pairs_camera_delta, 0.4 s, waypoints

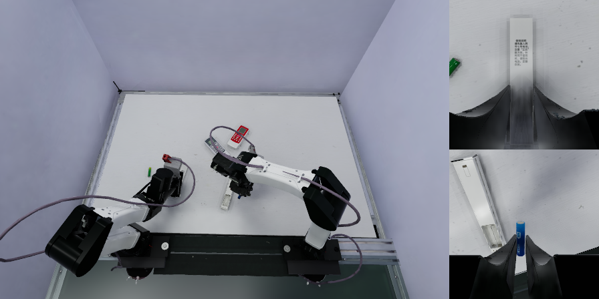R 65 160 934, 17 25 95, 89 37 -25, 9. L -194 136 1016, 22 -34 92, 96 23 -15, 27. Camera 962, 0 -51 -86

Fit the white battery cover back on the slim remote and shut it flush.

R: position x=-58 y=+24 z=+10 rotation rx=-1.8 ry=-7.8 rz=-9.1 grip=-9 | L: position x=+0 y=+0 z=+0 rotation rx=-0.1 ry=-0.1 rz=+0.0 grip=-27
